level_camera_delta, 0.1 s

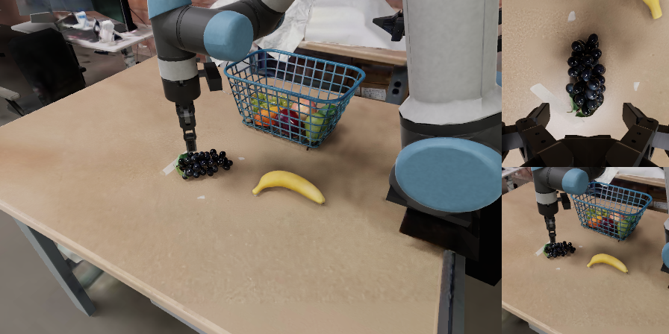R -145 409 614, 0 100 0, 24 0 -97, 85. Camera 511, 0 63 78, 100 1 0

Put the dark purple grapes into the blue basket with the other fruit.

R507547501500498500501
